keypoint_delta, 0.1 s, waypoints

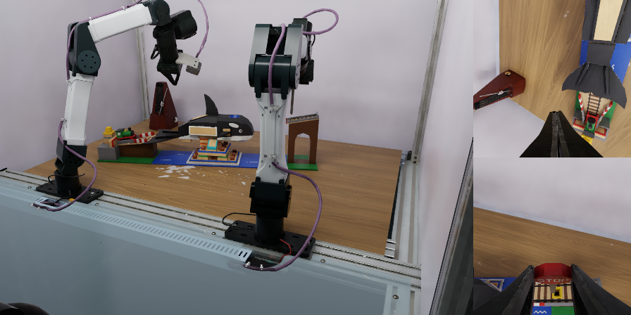R 177 220 1218, 8 48 87, 99 2 -10, 31. L -205 238 1289, 4 89 45, -9 45 -89, 0. Camera 503, 0 37 93, 100 0 0

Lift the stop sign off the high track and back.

R503509499516503498492502500 L501483496522493512520491511
